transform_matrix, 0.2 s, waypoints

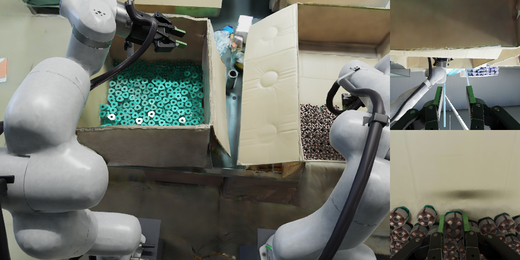R 589 -574 78, -1 1 -100, 0 -100 -1, 28. L 584 124 435, 15 -84 -52, 98 18 -1, 41. Camera -18 38 1163, 38 2 -92, 8 -100 1
right matrix: 1.000 -0.001 -0.009 0.589 -0.001 -1.000 0.006 -0.574 -0.009 -0.006 -1.000 0.078; gripper: 0.028
left matrix: -0.105 0.983 0.149 0.584 0.508 0.182 -0.842 0.124 -0.855 -0.013 -0.519 0.435; gripper: 0.041

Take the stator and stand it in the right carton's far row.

right matrix: 1.000 -0.001 -0.004 0.588 -0.001 -1.000 0.002 -0.575 -0.004 -0.002 -1.000 0.063; gripper: 0.000
left matrix: -0.106 0.983 0.150 0.584 0.508 0.183 -0.841 0.124 -0.855 -0.013 -0.519 0.435; gripper: 0.040
